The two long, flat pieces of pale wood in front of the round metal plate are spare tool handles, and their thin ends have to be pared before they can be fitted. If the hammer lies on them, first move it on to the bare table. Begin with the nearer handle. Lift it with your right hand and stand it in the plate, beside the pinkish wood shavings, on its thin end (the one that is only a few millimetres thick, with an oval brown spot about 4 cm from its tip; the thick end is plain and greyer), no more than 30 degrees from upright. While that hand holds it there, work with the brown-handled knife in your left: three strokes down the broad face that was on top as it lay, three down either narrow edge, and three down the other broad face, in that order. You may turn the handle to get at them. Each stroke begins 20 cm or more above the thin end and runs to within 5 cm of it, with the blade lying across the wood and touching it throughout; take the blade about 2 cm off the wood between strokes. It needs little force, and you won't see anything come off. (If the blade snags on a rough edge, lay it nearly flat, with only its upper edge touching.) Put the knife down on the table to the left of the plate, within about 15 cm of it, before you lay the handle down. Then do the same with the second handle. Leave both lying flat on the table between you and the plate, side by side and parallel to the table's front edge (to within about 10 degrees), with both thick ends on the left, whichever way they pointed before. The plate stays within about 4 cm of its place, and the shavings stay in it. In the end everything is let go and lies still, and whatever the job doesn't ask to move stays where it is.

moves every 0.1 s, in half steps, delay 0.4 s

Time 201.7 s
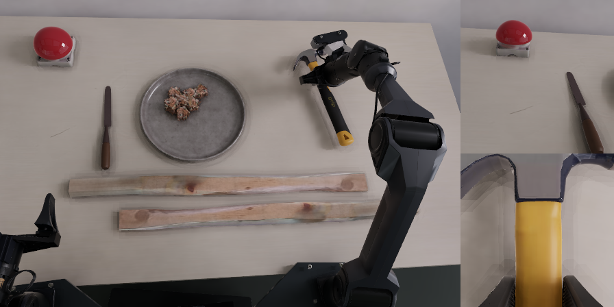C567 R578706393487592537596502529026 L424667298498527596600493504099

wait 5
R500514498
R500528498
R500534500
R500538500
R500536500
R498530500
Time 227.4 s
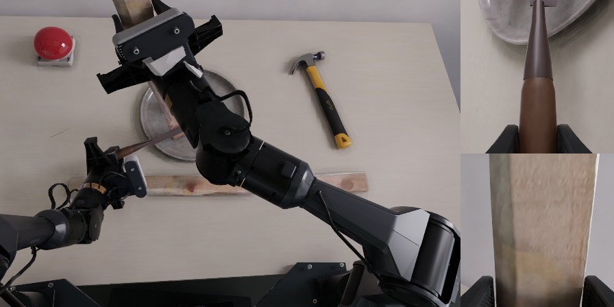C567 R478601344449508585585489552049 L458702332507561579522576439021

R497540508491504493490 L526474456505498493490
R497540508493504493490 L532432427507492475490
R497540508493504493490 L531398415506484457490
R497538508491504493490 L530406409499478437490
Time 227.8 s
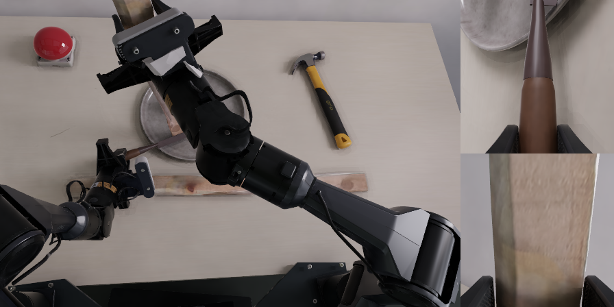C567 R478601344449508585585489552049 L461704331507561579521577439021

R497540508491504493490 L531432407492476426490
R497538510493504493490 L526458412485476419490
R497540508493504493490 L523468418482478416490
R497540508493504493490 L515472431482476416490
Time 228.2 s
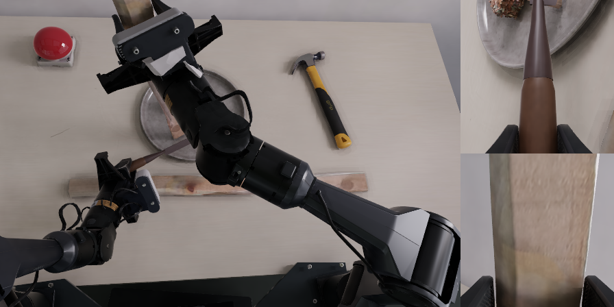C567 R478601344449508585585489552049 L467690320514555583539573445021

R497540508491504495490 L508474442482474416490
R497540508491504495490 L504472455480472416490
R497540508491504493490 L501472465478472416490
R497540510493504493490 L505468477478472416490
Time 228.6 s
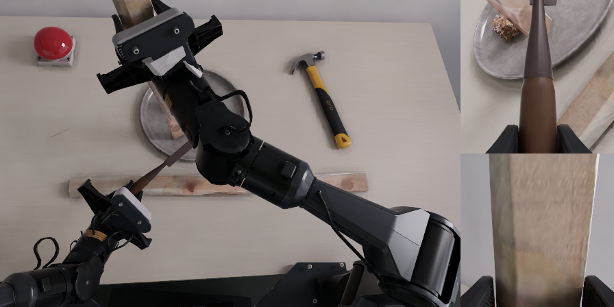C567 R478601344449508585585489552049 L471683304530552580575538446021

R497540510493504493490 L508466485478472418490
R497540508493504493490 L515460494476472418490
R497540508491504495490 L520458499475474419490
R497540510491504495490 L527452506473474419490
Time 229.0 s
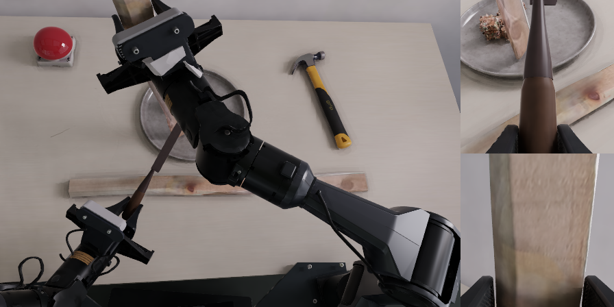C567 R478601344449508585585489552049 L472678298541545579590493457021

R497540508491504493490 L538446509473476419490
R497540508493504493490 L551434517473478419490
R497540510493504493490 L556428524472478417490
R497540508493504495490 L560422542470478417490
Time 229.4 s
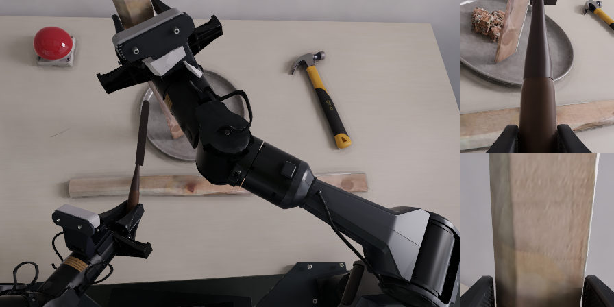C567 R478601344449508585585489552049 L473674297545539580585454475021

R497540508491504495490 L564418554471480419490
R497540508491504493490 L552434571475486439490
R497540508493504493490 L538450582482490458490
R497538510493504493490 L524474559489496479490
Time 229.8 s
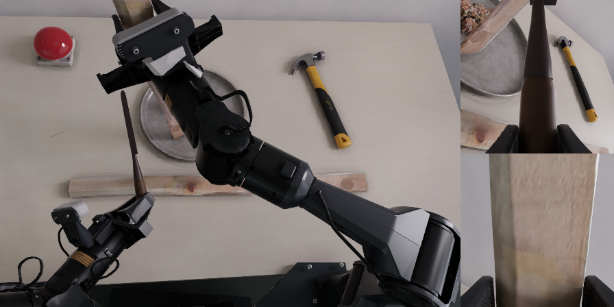C567 R478601344449508585585489552049 L481663302549530582552415500021

R497540510493504493490 L518488530495500493490
R497540510491504495490 L514496510
R497540508491504495490 L511496507
R497540508491504493490 L509496507
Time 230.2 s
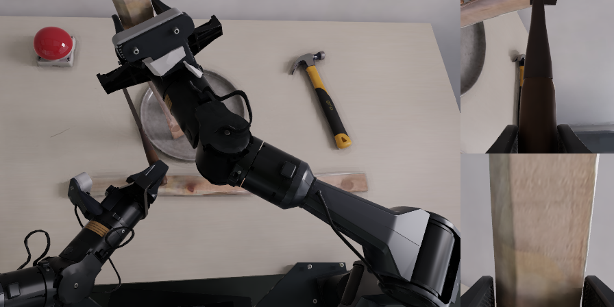C567 R478601344449508585585489552049 L485656313549527583529405513021

R497540510493504493490 L509494507
R497538510493504493490 L507496505
R497538508493504495490 L506496503
R497540508491504495490 L504498501
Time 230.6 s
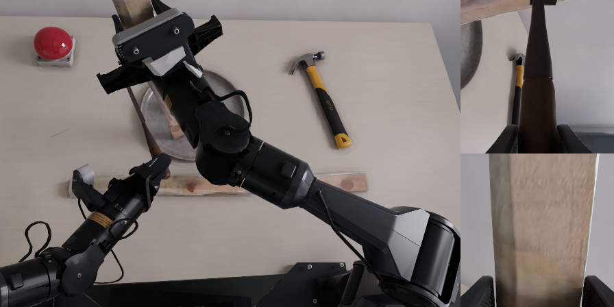C567 R478601344449508585585489552049 L486656313550527582529405514021

R497540510491504493490
R497540510493504493490
R497540510493504493490
R497538510493504493490 L505500503
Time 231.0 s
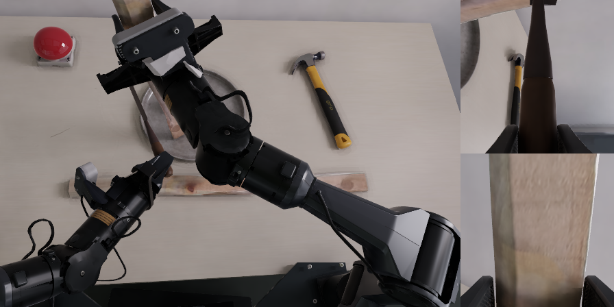C567 R478601344449508585585489552049 L487655314550527582529405513021

R497540510491504495490 L509498507
R497540510491504495490 L511498507
R497540508491504493490 L513498506
R497540510493504493490 L513498508
R497538510493504493490 L511498507
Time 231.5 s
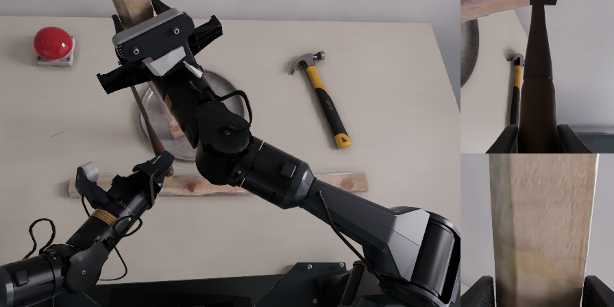C567 R478601344449508585585489552049 L487655314550527582530405513021

R497538510493504493490 L511498507
R497540510491504495490 L511498507
R497540510493504493490 L513498508
R497540510493504493490 L513498508
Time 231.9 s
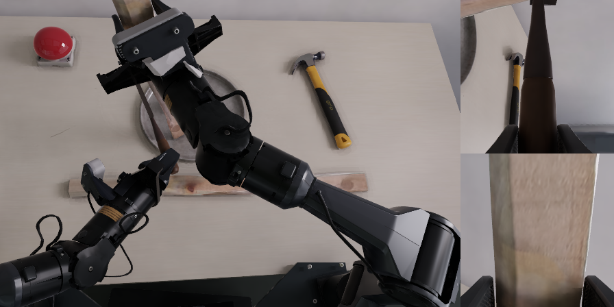C567 R478601344449508585585489552049 L490655315550527582530406513021

R497540510491504493490 L513498508
R497540510491504495490 L511498509
R497540508493504493490 L513496508
R497540508493504493490 L515496506
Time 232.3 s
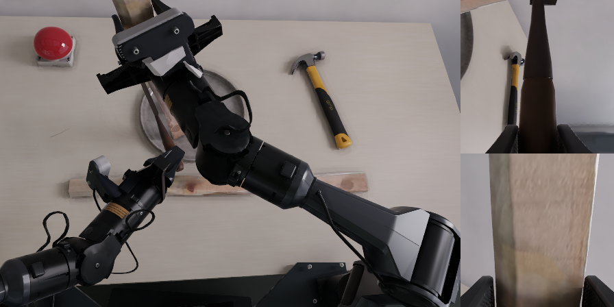C567 R478601344449508585585489552049 L492655317550527582530406513021

R497540508491504493490 L500500500
R497540508491504495490 L500500500500500500490
R497540508491504493490
R497540508493504493490
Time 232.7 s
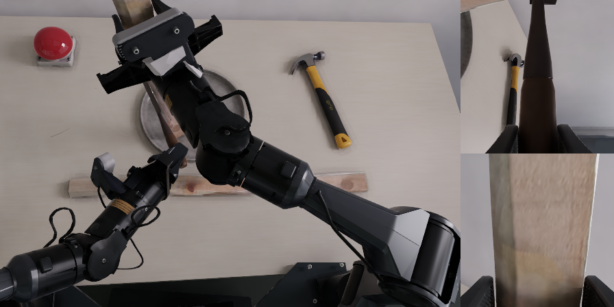C567 R478601344449508585585489552049 L493655319549528583529405514021

R497538508493504493490 L504512499
R497538508493504493490 L506522501496502501490
R497540508491504495490 L510554503490502501490
R497540508491504495490 L515582504486502500490
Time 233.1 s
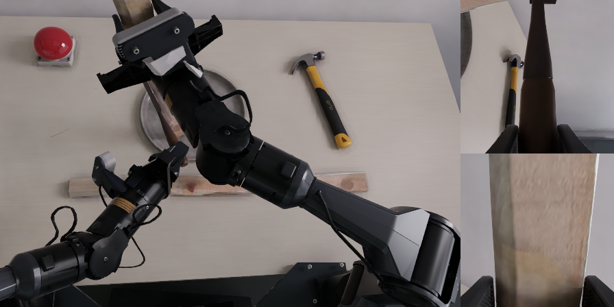C567 R478601344449508586585489552049 L493655319549528583529405514021

R497540508491504493490 L517612504482504501490
R497540508493504493490 L515626504480504501490
R497538508493504493490 L513628506480504499490
R497538508491504495490 L511626507479502497490
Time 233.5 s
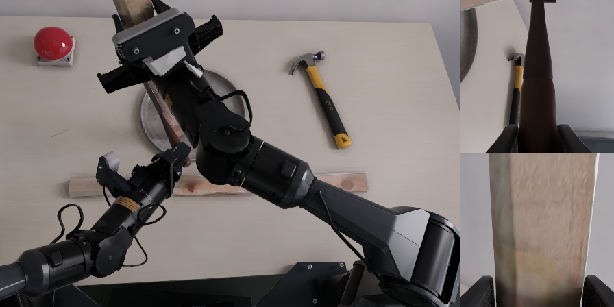C567 R478601344449508586585489552049 L495662320549531581529406518021

R497540508491504495490 L509622507479502495490
R497540508491504495490 L509614507481502495490
R497540508493504493490 L505590507485502496490
R497540508493504493490 L505566507489500495490
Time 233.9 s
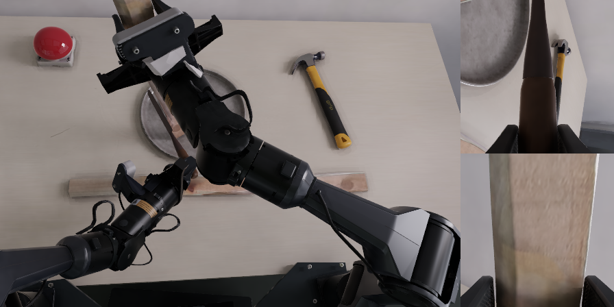C567 R478601344449508586585489552049 L498684321550542576532410529021

R497540508491502493490 L505534507495500493490
R497540508491504493490 L505516507497498492490
R497540508491504495490 L477490491501496494490
R497538508491504495490 L450472473503494495490
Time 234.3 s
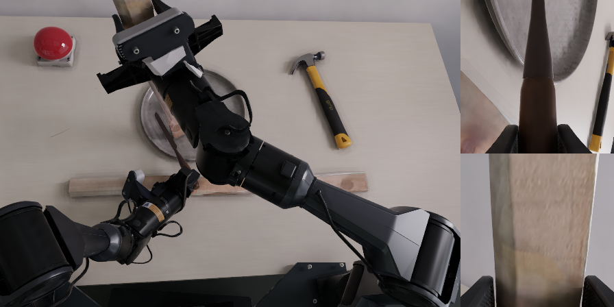C567 R478601344449508586585489552049 L498702321551550570533414538021

R497538508491504495490 L452476474502496498490
R497538508493504493490 L470478484
R497538508493504495490 L488484498503496495490
R497540508491504495490 L492488499503496495490
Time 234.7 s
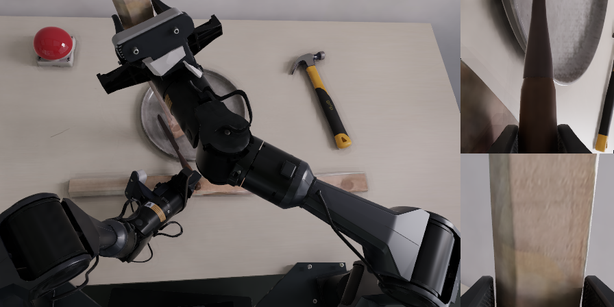C567 R478601344449508585585489552049 L497702320552549570532413537021

R497540508491504495490 L492490497
R497540508491504493490 L490492497
R497540508491504495490 L492494497
R497540508491504495490 L496494501
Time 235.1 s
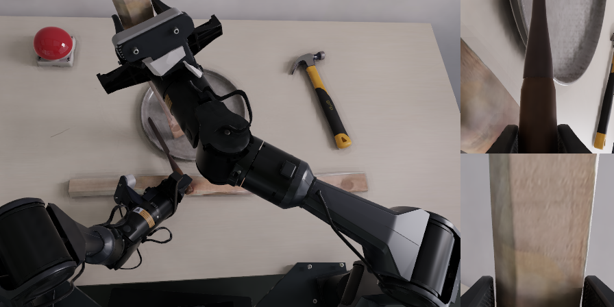C567 R478601344449508585585489552049 L494701319552548570532413536021

R497538508491504495490 L500496500
R497540508491504493490
R497540508493504493490
R497538508491504495490
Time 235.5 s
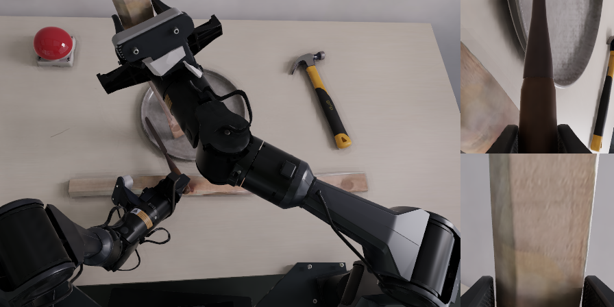C567 R478601344449508585585489552049 L493700319551547572531412536021

R497538508491504495490
R497540508491504495490 L484432486508510499490
R497538508491504495490 L468364472516518496490
R497538508491504495490 L462304471526514500490
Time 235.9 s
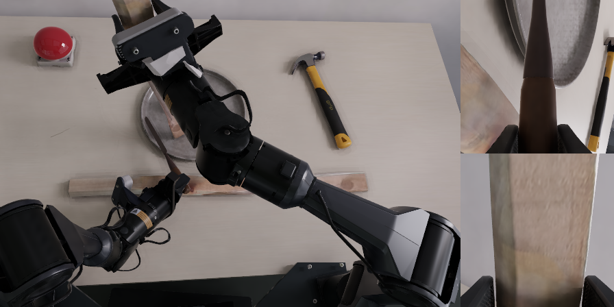C567 R478601344449508585585489552049 L493698318552547572530412536021

R497540508493504493490 L464284477535508507490
R497538508493504495490 L487328494528500510490
R497538508491504495490 L515372508519500507490
R497540508491504495490 L541432520509502507490
R497540508491504493490 L554468525505504505490
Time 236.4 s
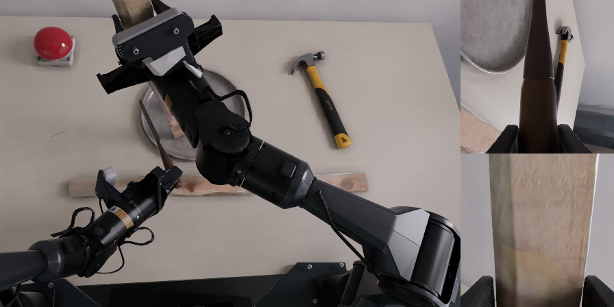C567 R478601344449508585585489552049 L488671315557535574528407522021

R497538508493504493490 L545502518499504504490
R497538508493504495490 L532524510497504505490
R497538508491504495490 L523556507490504503490
R497540508491504495490 L525578509488504502490
